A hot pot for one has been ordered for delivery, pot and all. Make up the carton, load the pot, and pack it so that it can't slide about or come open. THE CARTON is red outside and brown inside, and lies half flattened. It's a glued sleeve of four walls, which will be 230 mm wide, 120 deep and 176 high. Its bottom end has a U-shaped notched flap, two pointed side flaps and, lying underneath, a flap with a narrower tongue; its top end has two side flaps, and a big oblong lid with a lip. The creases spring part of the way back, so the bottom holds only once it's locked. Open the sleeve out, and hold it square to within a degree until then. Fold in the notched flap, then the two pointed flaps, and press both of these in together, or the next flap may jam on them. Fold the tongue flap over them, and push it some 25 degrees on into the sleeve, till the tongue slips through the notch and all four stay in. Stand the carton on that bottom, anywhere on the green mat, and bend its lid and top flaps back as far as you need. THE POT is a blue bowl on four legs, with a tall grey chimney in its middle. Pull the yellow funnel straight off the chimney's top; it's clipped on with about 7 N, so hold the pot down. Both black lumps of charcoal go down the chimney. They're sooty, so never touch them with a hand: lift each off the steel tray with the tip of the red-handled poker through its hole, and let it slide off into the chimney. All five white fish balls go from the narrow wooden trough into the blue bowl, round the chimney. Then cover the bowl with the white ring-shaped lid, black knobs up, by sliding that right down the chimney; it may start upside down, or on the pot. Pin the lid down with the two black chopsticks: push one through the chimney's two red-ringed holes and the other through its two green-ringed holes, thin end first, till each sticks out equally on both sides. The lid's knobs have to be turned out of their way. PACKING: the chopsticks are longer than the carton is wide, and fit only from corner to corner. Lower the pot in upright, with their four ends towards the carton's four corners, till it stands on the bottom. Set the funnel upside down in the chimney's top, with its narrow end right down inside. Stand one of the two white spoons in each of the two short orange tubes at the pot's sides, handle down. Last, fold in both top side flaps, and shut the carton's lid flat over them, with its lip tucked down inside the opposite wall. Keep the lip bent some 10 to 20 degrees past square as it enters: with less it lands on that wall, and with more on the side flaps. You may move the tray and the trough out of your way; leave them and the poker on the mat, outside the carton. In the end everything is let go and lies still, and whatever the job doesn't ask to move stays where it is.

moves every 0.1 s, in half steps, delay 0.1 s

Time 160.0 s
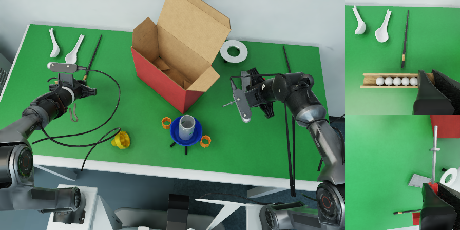C568 R563684336490593536462463585014 L427698354507571570599501489014

R547568502464534509490 L496498501
R548568500464534509490 L496498499
R548568498464534511490 L496498501
R549566496464534511490 L496498501
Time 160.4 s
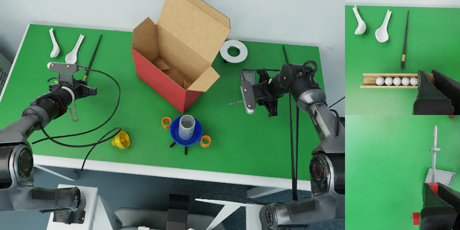C568 R571694338491597521480478596014 L427697354507571570599501489014

R547566496464534511490 L496498501
R547566496464534511490 L496498501
R539572494468528510490 L496498501
R531578492473524509490 L496498501
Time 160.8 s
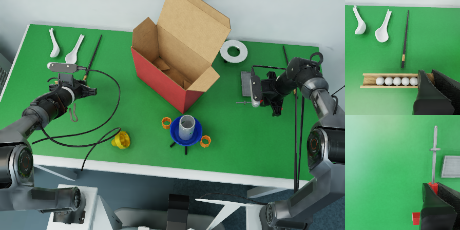C568 R579703339488599507498492600014 L427697354507571570599501489014

R517574490481514508490 L496498501
R506566491488508505490
R499546496495504503490
R498534493
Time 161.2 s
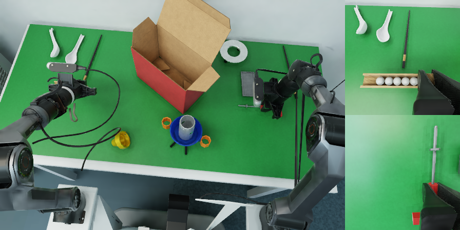C568 R583714339484599498508503600014 L426697354506571570600502490014

R497524489
R496520484
R496518484494500500523
R496516484494500500523
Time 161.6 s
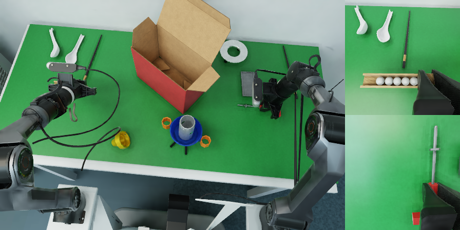C568 R583716339484599499509502600016 L426697354506571570600502491014

R496516484494500500517
R496516484
R496516484
R496516484
